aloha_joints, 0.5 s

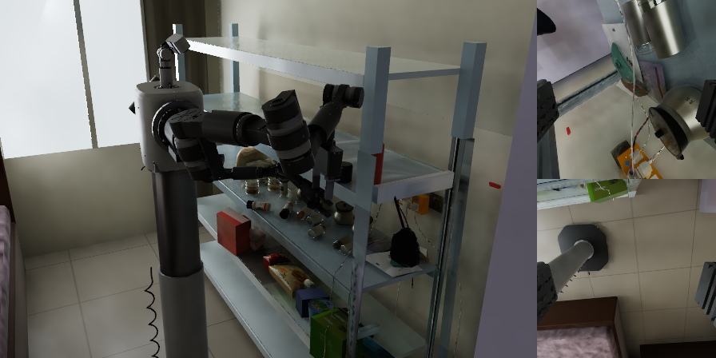R joints 18 22 2 -109 104 105 46, 346 -507 395, -1 3 -100, -5 -100 -3, 80. L joints 44 98 118 48 -67 -50 -5, 594 -112 130, 34 -83 -43, 23 52 -82, 80. Camera -287 -1655 904, 35 87 -34, 93 -37 0
[0.764, 1.704, 2.062, 0.846, -1.169, -0.866, -0.087, 1.00, 0.307, 0.376, 0.032, -1.908, 1.817, 1.828, 0.799, 1.00]

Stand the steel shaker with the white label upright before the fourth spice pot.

[0.764, 1.704, 2.062, 0.846, -1.169, -0.866, -0.087, 1.00, 0.257, 0.307, -0.208, -2.018, 1.557, 1.570, 0.688, 1.00]
